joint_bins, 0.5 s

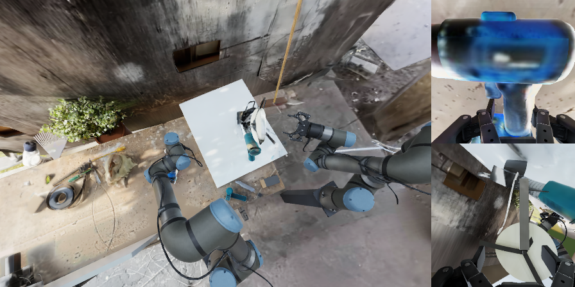R joints -73 -107 -141 61 116 150, 501 -246 291, 72 69 -13, -66 61 -44, 88. L joints -83 -127 -89 -68 110 51, 611 413 22, -26 28 -92, -73 -69 0, 54. Camera 349 237 1093, 26 -13 -96, -45 -89 -1

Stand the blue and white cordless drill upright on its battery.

128 128 128 128 128 128 255 128 131 129 124 128 128 40
